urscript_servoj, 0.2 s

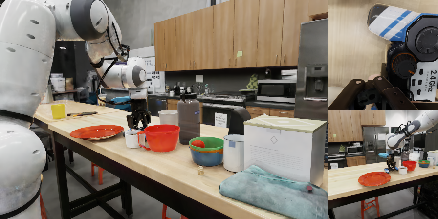R joints -12 17 26 -108 -9 124 115, 608 127 22, 0 0 -100, 99 -13 0, 58. Camera -180 -481 282, 85 51 -15, 51 -86 -4
servoj([-0.2065, 0.2910, 0.4481, -1.8775, -0.1495, 2.1561, 2.0006])
rq_move(88)

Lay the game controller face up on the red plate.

servoj([-0.2083, 0.2538, 0.4638, -1.8267, -0.1220, 2.0647, 1.9737])
rq_move(202)
